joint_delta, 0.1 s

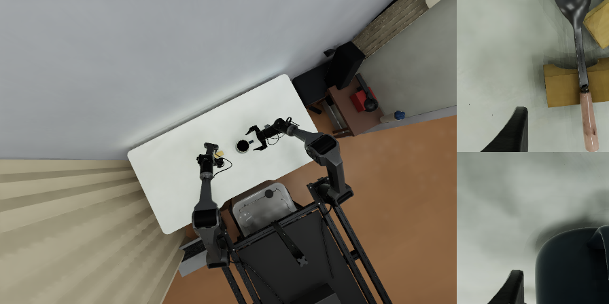R joints 6 147 -84 63 46 45, 411 -116 58, 1 65 -76, -100 2 0, 99. L joints -18 137 -94 3 50 17, 417 155 90, 0 0 -100, -62 -78 0, 84. Camera 368 68 1048, 5 -3 -100, -46 -89 0

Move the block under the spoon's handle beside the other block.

R500500500500500500501 L508486523505494441501
